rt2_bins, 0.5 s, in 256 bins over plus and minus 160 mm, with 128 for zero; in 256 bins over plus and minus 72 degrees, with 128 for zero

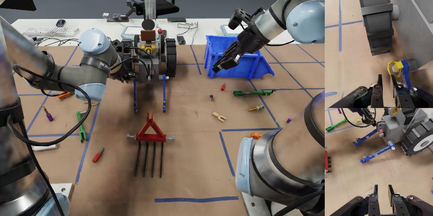R 431 -225 207, 23 53 -82, 93 -38 1, 22. L 545 119 78, 56 -12 -82, -21 -98 0, 18. Camera -127 -1 562, 71 -5 -70, -5 -100 1

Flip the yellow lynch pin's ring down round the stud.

0 128 128 128 128 128 128 192 128 125 127 128 128 128 203
